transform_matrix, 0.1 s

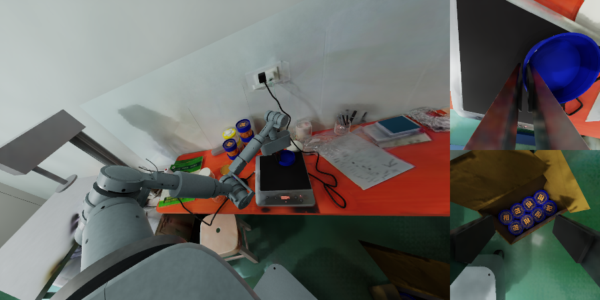R 486 -412 -145, 42 1 -91, -3 -100 -2, 88. L 676 402 96, -1 -1 -100, 84 -54 0, 5. Base. Head 50 54. Camera 247 37 798, 30 69 -66, 68 -64 -36
right matrix: 0.908 -0.026 0.418 0.486 -0.032 -0.999 0.008 -0.412 0.418 -0.020 -0.908 -0.145; gripper: 0.088
left matrix: 0.537 0.844 -0.005 0.676 0.844 -0.537 -0.015 0.402 -0.015 0.003 -1.000 0.096; gripper: 0.005
base: 0.000 0.000 0.000
head: 0.873 0.944

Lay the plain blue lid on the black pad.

right matrix: 0.908 -0.026 0.418 0.485 -0.032 -0.999 0.008 -0.412 0.417 -0.020 -0.909 -0.145; gripper: 0.087
left matrix: 0.548 0.837 0.005 0.692 0.837 -0.547 -0.018 0.376 -0.013 0.014 -1.000 0.102; gripper: 0.000
base: 0.000 0.000 -0.005
head: 0.871 0.942
